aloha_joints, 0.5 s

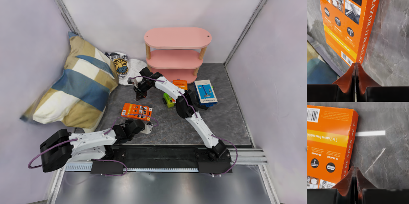R joints 41 155 144 -50 -45 -30, 371 158 58, -21 76 -61, 95 2 -30, 0. L joints -59 64 20 -12 -36 45, 209 181 62, 73 -10 -68, -68 1 -73, 0. Camera -113 17 855, 50 3 -87, 1 -100 -3
[-1.036, 1.123, 0.355, -0.211, -0.628, 0.787, 0.00, 0.712, 2.703, 2.511, -0.878, -0.777, -0.530, 0.00]

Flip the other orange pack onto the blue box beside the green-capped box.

[-1.036, 1.123, 0.355, -0.214, -0.628, 0.787, 0.00, 0.713, 2.695, 2.493, -0.870, -0.778, -0.528, 0.00]
